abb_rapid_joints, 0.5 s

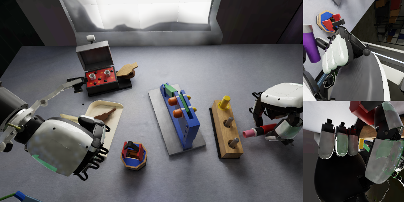R joints -57 -48 63 7 22 -49, 380 -264 31, -31 65 -69, -95 -23 20, 22, tips 47 95 69, 48 47 72, 23 73 8, 36 71 -7, 49 71 -22. L joints 33 -47 65 108 -75 50, 339 181 106, 22 3 -97, -62 -77 -16, 20, tips 28 -96 75, 28 -48 77, 18 -73 13, 35 -70 1, 50 -70 -13. Camera 166 30 500, 57 2 -82, -2 -100 -4
T_ROB_R: MoveAbsJ [-57.0,-48.2,62.9,6.9,21.6,-48.7], vmax, fine, tool0;
T_ROB_R: g_MoveTo 22.5;
T_ROB_R: Set_thumb [47.0,95.5,68.9];
T_ROB_R: Set_index [47.7,47.4,71.7];
T_ROB_R: Set_middle [23.2,72.7,8.4];
T_ROB_R: Set_ring [36.3,71.4,-7.3];
T_ROB_R: Set_little [49.0,71.2,-21.7];
T_ROB_L: MoveAbsJ [33.3,-47.2,65.1,107.7,-75.2,49.8], vmax, fine, tool0;
T_ROB_L: g_MoveTo 19.8;
T_ROB_L: Set_thumb [28.0,-96.1,74.8];
T_ROB_L: Set_index [27.7,-48.1,77.2];
T_ROB_L: Set_middle [17.8,-73.2,12.6];
T_ROB_L: Set_ring [34.7,-70.1,1.2];
T_ROB_L: Set_little [50.4,-70.4,-13.2];

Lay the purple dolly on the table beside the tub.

T_ROB_R: MoveAbsJ [-57.9,-48.9,65.1,7.9,22.2,-49.7], vmax, fine, tool0;
T_ROB_R: g_MoveTo 0.0;
T_ROB_R: Set_thumb [47.2,95.7,68.8];
T_ROB_L: MoveAbsJ [42.0,-49.2,67.4,104.7,-78.4,55.2], vmax, fine, tool0;
T_ROB_L: g_MoveTo 0.0;
T_ROB_L: Set_thumb [28.1,-96.3,74.8];
